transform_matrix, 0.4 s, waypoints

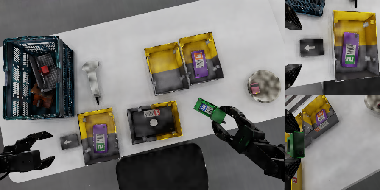R 322 -238 150, 59 17 -79, -73 54 -43, 50. L 366 387 108, 1 -33 -94, -99 10 -5, 70. Camera 384 24 853, 11 -2 -99, -25 -97 -1
right matrix: -0.350 -0.725 0.593 0.322 -0.826 0.537 0.169 -0.238 -0.441 -0.431 -0.788 0.150; gripper: 0.050
left matrix: -0.111 -0.994 0.009 0.366 -0.939 0.101 -0.329 0.387 0.326 -0.045 -0.944 0.108; gripper: 0.070

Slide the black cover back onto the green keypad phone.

right matrix: -0.350 -0.725 0.593 0.322 -0.827 0.536 0.168 -0.238 -0.440 -0.431 -0.788 0.150; gripper: 0.007
left matrix: -0.022 -1.000 -0.010 0.364 -0.925 0.024 -0.379 0.390 0.379 0.001 -0.925 0.082
